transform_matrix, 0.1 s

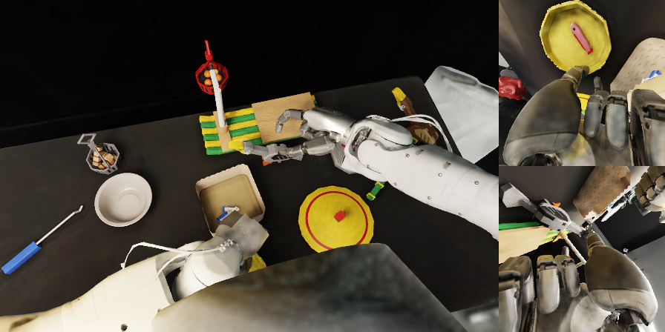R 540 -115 94, 6 75 -66, -100 9 1, 42, tips -58 -64 202, -54 -116 202, -28 -75 100, -8 -78 94, 10 -86 82. L 325 2 25, -1 -1 -100, 89 -46 0, 19, tips -45 81 194, -44 108 193, -26 77 97, -6 80 93, 13 86 84. Camera 180 34 788, 41 -8 -91, -20 -98 0
right matrix: -0.063 -0.996 0.059 0.540 -0.654 0.086 0.752 -0.115 -0.754 0.009 -0.657 0.094; gripper: 0.042; thumb: -0.058 -0.064 0.202; index: -0.054 -0.116 0.202; middle: -0.028 -0.075 0.100; ring: -0.008 -0.078 0.094; little: 0.010 -0.086 0.082
left matrix: 0.463 0.886 -0.005 0.325 0.886 -0.463 -0.006 0.002 -0.008 -0.002 -1.000 0.025; gripper: 0.019; thumb: -0.045 0.081 0.194; index: -0.044 0.108 0.193; middle: -0.026 0.077 0.097; ring: -0.006 0.080 0.093; little: 0.013 0.086 0.084

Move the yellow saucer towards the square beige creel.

right matrix: -0.061 -0.996 0.059 0.540 -0.654 0.085 0.752 -0.115 -0.754 0.007 -0.657 0.094; gripper: 0.044; thumb: -0.058 -0.065 0.202; index: -0.054 -0.115 0.201
left matrix: 0.460 0.888 -0.002 0.326 0.888 -0.460 -0.004 0.003 -0.004 0.000 -1.000 0.043; gripper: 0.022; thumb: -0.045 0.082 0.193; index: -0.043 0.108 0.193
